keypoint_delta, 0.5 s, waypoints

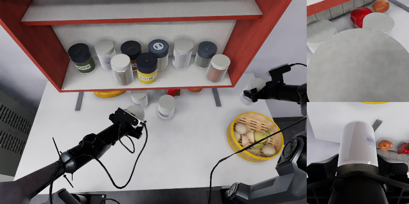R 427 620 424, -23 76 61, -93 1 -36, 77. L -80 640 301, 47 56 68, 82 0 -57, 78. Camera 803, -1 86 51, 100 1 0

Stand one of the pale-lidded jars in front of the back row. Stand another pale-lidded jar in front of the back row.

R366423455463503482537500514 L419404544399501578446502486
